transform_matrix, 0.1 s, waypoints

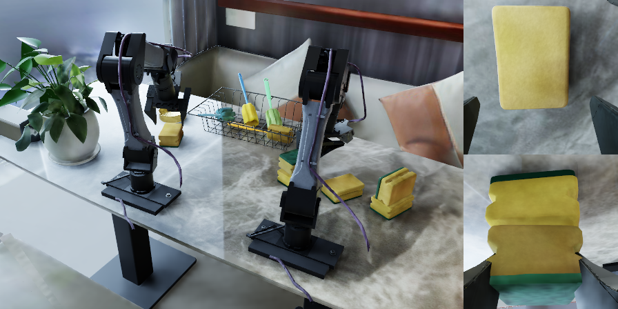R 289 -137 66, -22 12 -97, -47 -88 0, 51. L 265 325 85, 42 18 -89, 38 -92 0, 87. Camera -791 -494 757, 75 42 -52, 48 -87 0
right matrix: 0.854 -0.470 -0.225 0.289 -0.455 -0.883 0.118 -0.137 -0.254 0.002 -0.967 0.066; gripper: 0.051
left matrix: 0.822 0.384 0.420 0.265 0.342 -0.923 0.175 0.325 0.455 -0.001 -0.891 0.085; gripper: 0.087

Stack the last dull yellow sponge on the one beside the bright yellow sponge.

right matrix: 0.854 -0.471 -0.222 0.289 -0.456 -0.882 0.118 -0.138 -0.252 0.000 -0.968 0.066; gripper: 0.044
left matrix: 0.822 0.383 0.421 0.266 0.343 -0.924 0.170 0.328 0.454 0.004 -0.891 0.067
